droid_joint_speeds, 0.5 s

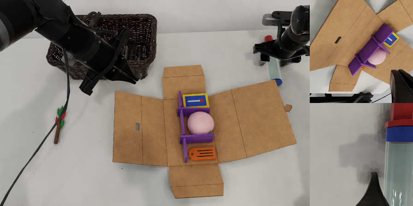R joints 1 131 -89 -2 39 7, 488 -307 16, 24 -2 -97, -11 -99 0, 51. L joints -17 101 -77 -32 63 -45, 328 79 183, 2 -55 -84, 66 -63 42, 0. Camera 6 11 625, 50 4 -86, -1 -100 -5

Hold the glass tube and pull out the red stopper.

[0.00, 0.00, 0.00, 0.00, -0.01, 0.00, 0.78, 0.00, 0.00, 0.00, 0.00, 0.00, 0.00, 1.00]
